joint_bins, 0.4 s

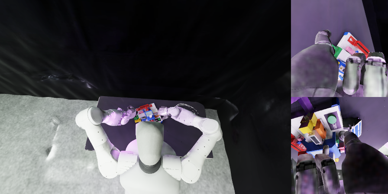R joints 111 -38 -42 91 -108 -12 15, 458 -84 132, 6 12 -99, -57 -81 -14, 38, tips -42 -71 201, -38 -116 199, -18 -75 99, 1 -78 91, 19 -87 80. L joints 142 -29 -78 117 -135 -3 -24, 463 192 175, 66 31 -69, 42 -91 0, 81, tips -55 52 200, -56 146 200, -17 75 101, 3 76 93, 21 82 84. Camera -86 36 1324, 53 2 -85, 8 -100 2

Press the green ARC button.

done
